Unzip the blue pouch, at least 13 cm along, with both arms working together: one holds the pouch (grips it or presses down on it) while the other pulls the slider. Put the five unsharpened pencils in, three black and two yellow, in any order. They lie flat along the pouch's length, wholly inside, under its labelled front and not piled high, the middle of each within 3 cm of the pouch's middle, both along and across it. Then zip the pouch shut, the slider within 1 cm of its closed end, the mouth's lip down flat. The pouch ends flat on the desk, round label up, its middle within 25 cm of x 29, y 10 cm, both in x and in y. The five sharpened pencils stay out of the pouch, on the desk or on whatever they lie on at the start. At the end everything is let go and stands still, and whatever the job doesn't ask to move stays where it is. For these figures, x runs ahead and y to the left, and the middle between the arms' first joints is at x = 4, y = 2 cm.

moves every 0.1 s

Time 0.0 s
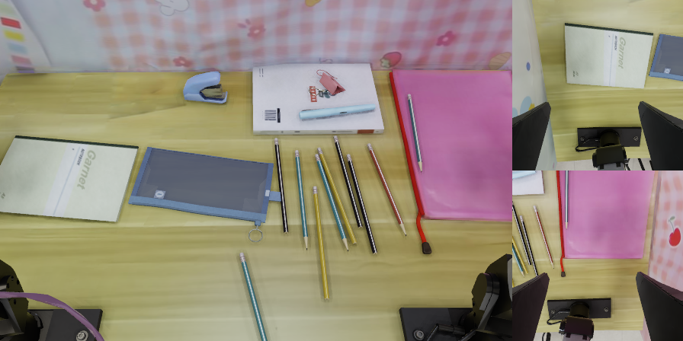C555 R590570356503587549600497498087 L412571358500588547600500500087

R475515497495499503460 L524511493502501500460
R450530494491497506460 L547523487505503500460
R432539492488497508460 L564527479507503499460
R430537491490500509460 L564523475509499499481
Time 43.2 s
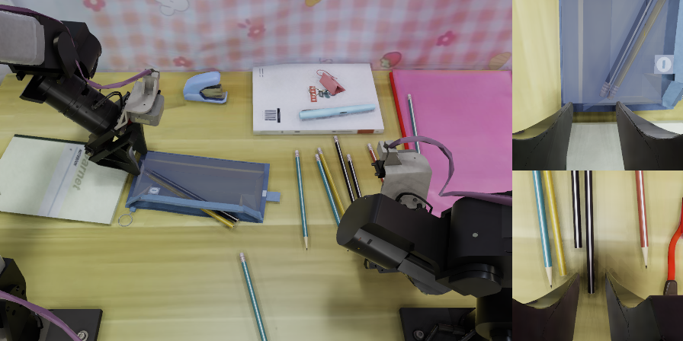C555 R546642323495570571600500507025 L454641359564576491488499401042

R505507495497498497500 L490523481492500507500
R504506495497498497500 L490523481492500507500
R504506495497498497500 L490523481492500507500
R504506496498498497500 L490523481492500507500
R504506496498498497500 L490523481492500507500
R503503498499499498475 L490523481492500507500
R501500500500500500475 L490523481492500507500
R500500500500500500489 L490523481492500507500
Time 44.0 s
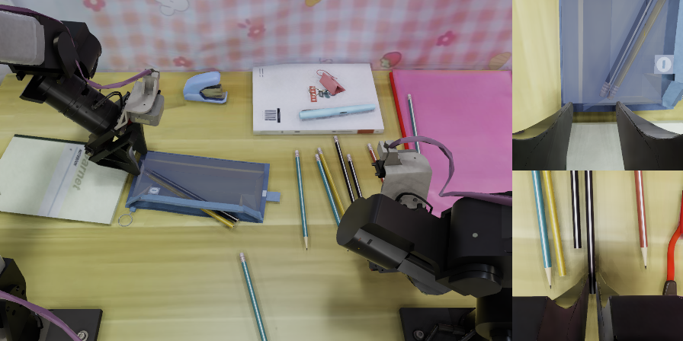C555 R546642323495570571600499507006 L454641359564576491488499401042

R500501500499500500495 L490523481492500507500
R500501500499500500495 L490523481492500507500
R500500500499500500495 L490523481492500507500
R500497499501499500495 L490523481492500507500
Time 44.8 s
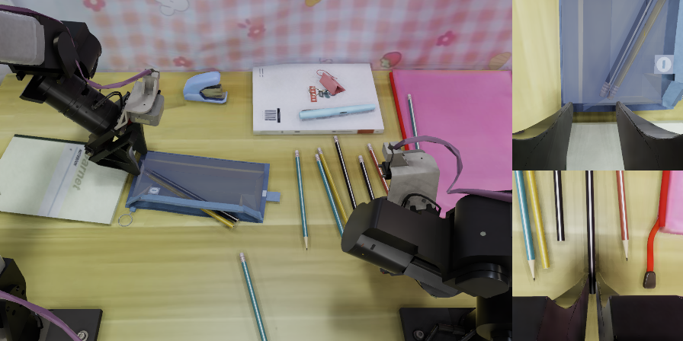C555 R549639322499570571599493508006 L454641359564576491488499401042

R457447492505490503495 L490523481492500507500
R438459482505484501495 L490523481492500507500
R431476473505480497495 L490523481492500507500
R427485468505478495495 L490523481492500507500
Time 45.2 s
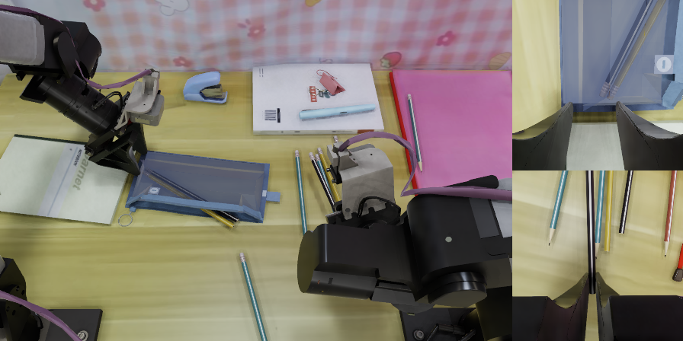C555 R532630314489569571595486528006 L454641359564576491488499401042

R426487467505478495495 L490523481492500507500
R422484466506477496495 L490523481492500507500
R422485465507475494495 L490523481492500507500
R428491469508474493495 L490523481492500507500
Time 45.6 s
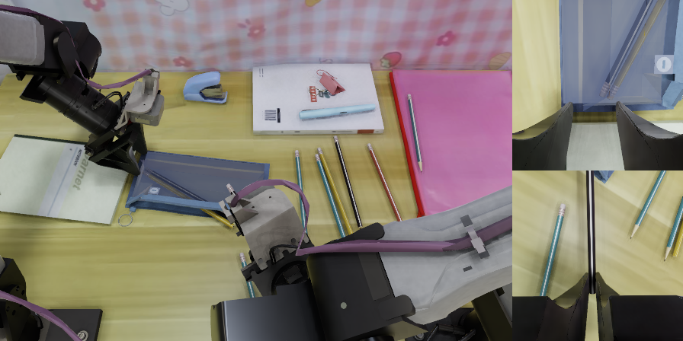C555 R510629304478568569586480547006 L454641359564576491488499401042

R433496472508475493495 L490523481492500507500
R458507487507482493495 L490523481492500507500
R477516499505488495495 L490523481492500507500
R493521509502493495495 L490523481492500507500
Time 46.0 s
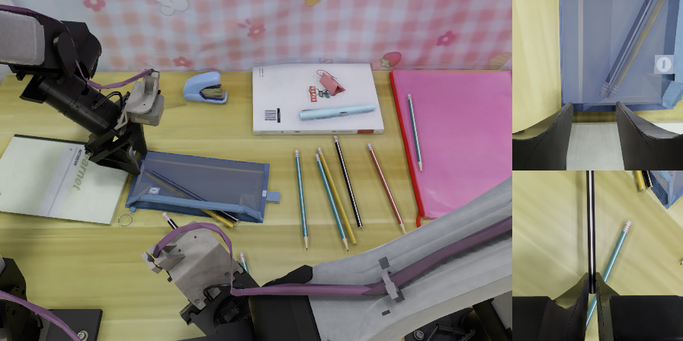C555 R493634298466566566575477562006 L454641359564576491488499401042

R502528512501495493495 L490523481492500507500
R507524511501497492495 L490523481492500507500
R506514505501497493495 L490523481492500507500
R502504501500497496495 L490523481492500507500
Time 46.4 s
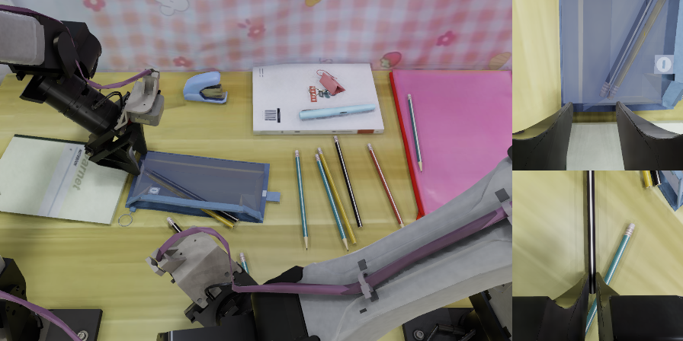C555 R494640300468568566572473563006 L454641359564576491488499401042

R500501501500498498495 L490523481492500507500
L490523481492500507500
L490523481492500507500
L490523481492500507500
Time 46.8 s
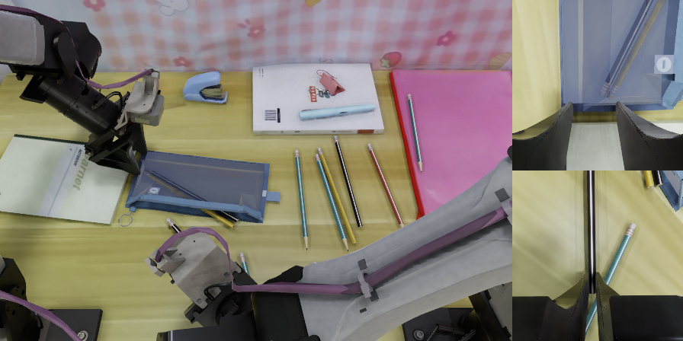C555 R494640300467568566572473564006 L454641359564576491488499401042

L490523481492500507500
L490523481492500507500
L490523481492500507500
L490523481492500507500
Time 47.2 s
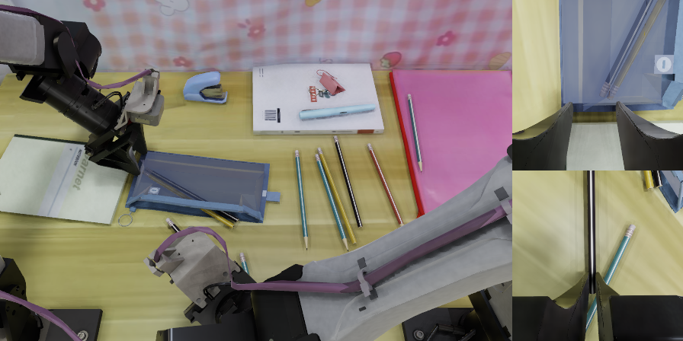C555 R494640301467568566571472565006 L454641359564576491488499401042

L490523481492500507500
R498501508502497498495 L490523481492500507500
R495502517503495497495 L490523481492500507500
R495503525504493494495 L490523481492500507500
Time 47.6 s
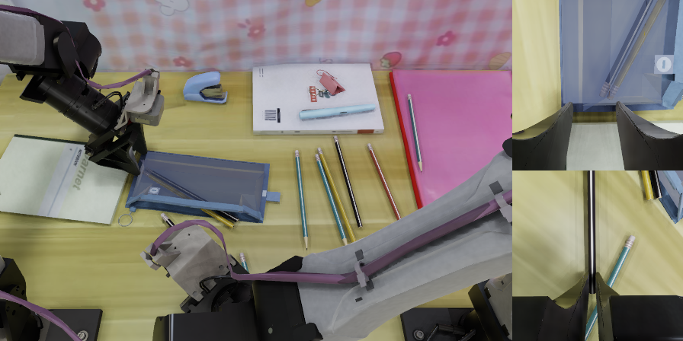C555 R492640304465567566570472565006 L454641359564576491488499401042

R496503527505491492495 L490523481492500507500
R495506527505489490495 L490523481492500507500
R495508528505488489495 L490523481492500507500
R498511527505487489495 L490523481492500507500
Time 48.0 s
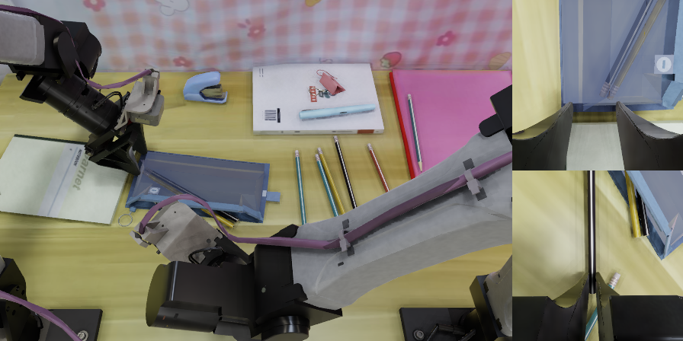C555 R488641314463565566564466569006 L454641359564576491488499401042

R500511526505487489495 L490523481492500507500
R502509524505487489495 L490523481492500507500
R503508524504487489495 L490523481492500507500
R505509522503487489495 L490523481492500507500
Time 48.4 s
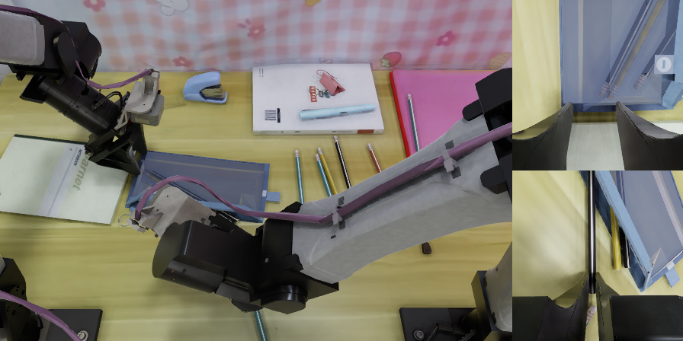C555 R487641324460563566556459572006 L454641359564576491488499401042

R506509519503488490495 L490523481492500507500
R505509514502489492495 L490523481492500507500
R506509510501490492495 L490523481492500507500
R507513503499493492495 L490523481492500507500
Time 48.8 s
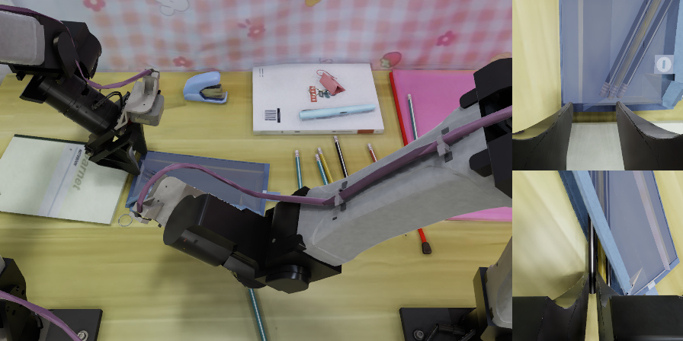C555 R487641330458562566547453575006 L454641359564576491488499401042

R509516498497495493495 L490523481492500507500
R508516495497496494495 L490523481492500507500
R508515495496497495495 L490523481492500507500
R508515495496498495495 L490523481492500507500
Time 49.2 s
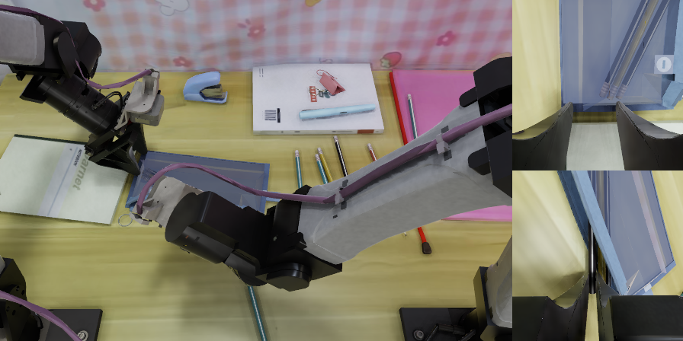C555 R488641331458562566545452575006 L454641359564576491488499401042

R508515495496498495495 L490523481492500507500
R508515495496498495495 L490523481492500507500
R508515494496498495495 L490523481492500507500
R508515494496498495495 L490523481492500507500
R508515494496498495495 L490523481492500507500
R504508497498499498514 L490523481492500507500
R501500500500500500514 L490523481492500507500
R499499495499500500511 L490523481492500507500
R496499488 L490523481492500507500
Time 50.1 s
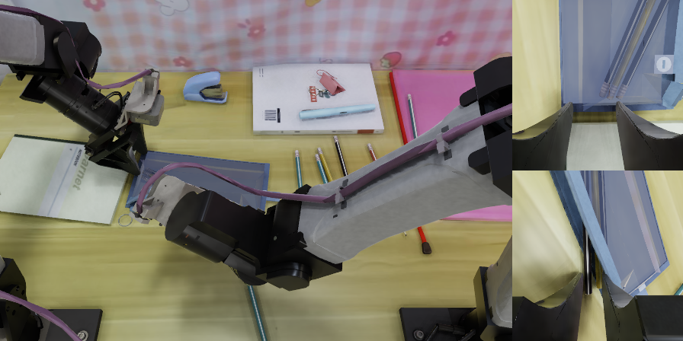C555 R488641332459561568546449573018 L454641359564576491488499401042

R503486480497500501500 L490523481492500507500
R511473474496501502500 L490523481492500507500
R531469479493513511500 L490523481492500507500
R547467491492526522500 L490523481492500507500
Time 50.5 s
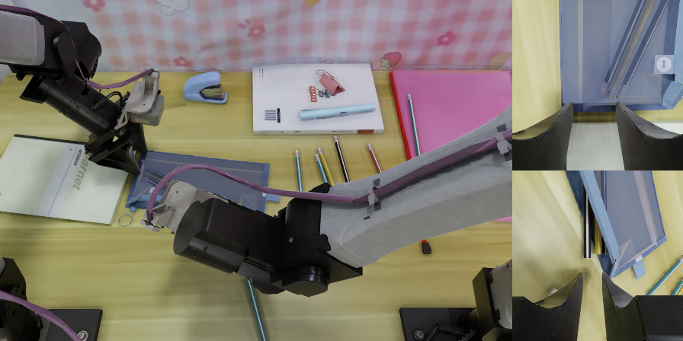C555 R497637326464566566547451574019 L454641359564576491488499401042

R565474500491538526500 L490523481492500507500
R571481504490544528500 L490523481492500507500
R572485508489547530500 L490523481492500507500
R571485509490548532500 L490523481492500507500
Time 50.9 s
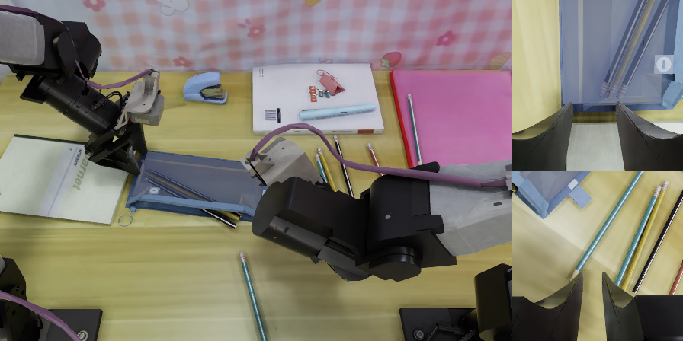C555 R524632327480568571581470551019 L454641359564576491488499401042

R565491507491545530500 L490523481492500507500
R559498506491542528500 L490523481492500507500
R535515502494528521500 L490523481492500507500
R514527498496516514500 L490523481492500507500
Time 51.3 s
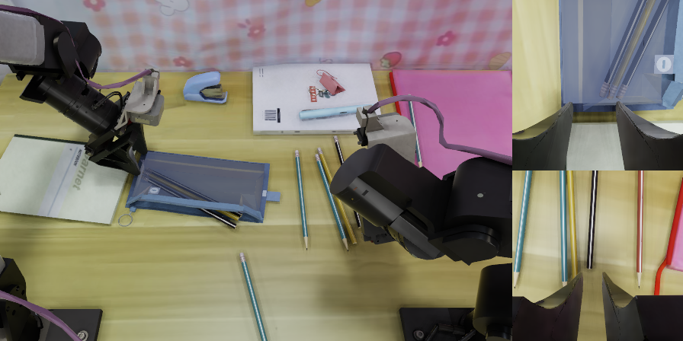C555 R542633329493569572598493516019 L454641359564576491488499401042

R501523496497506508500 L490523481492500507500
R500512497497504504500 L490523481492500507500
R498502499499502504500 L490523481492500507500
R498499499499502503500 L490523481492500507500
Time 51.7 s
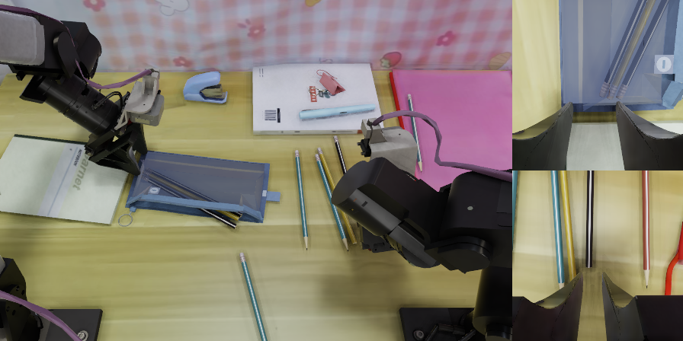C555 R543637329493570571599496513019 L454641359564576491488499401042

R498499499500502503500 L490523481492500507500
R498499499500502503500 L490523481492500507500
R499499499500502503500 L490523481492500507500
L490523481492500507500
